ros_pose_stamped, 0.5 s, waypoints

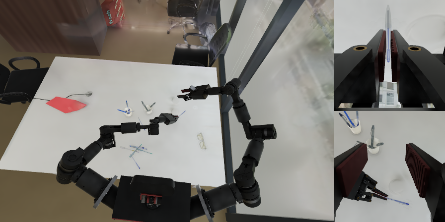R 609 -88 362, 31 68 -67, 91 -43 -1, 47. L 585 -83 49, 50 -44 -74, 65 76 -2, 5. Camera -91 -42 1367, 48 3 -88, 10 -99 2
right_pose: {position: {x: 0.6093, y: -0.0883, z: 0.3620}, orientation: {x: -0.772, y: -0.488, z: -0.341, w: 0.223}}
right_gripper: {position: 0.0470}
left_pose: {position: {x: 0.5854, y: -0.0831, z: 0.0487}, orientation: {x: 0.319, y: 0.878, z: -0.133, w: 0.333}}
left_gripper: {position: 0.0054}

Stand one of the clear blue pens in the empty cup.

right_pose: {position: {x: 0.6113, y: -0.0895, z: 0.3637}, orientation: {x: -0.773, y: -0.487, z: -0.339, w: 0.222}}
right_gripper: {position: 0.0491}
left_pose: {position: {x: 0.5932, y: 0.0178, z: 0.2168}, orientation: {x: 0.071, y: 0.954, z: -0.168, w: 0.240}}
left_gripper: {position: 0.0008}
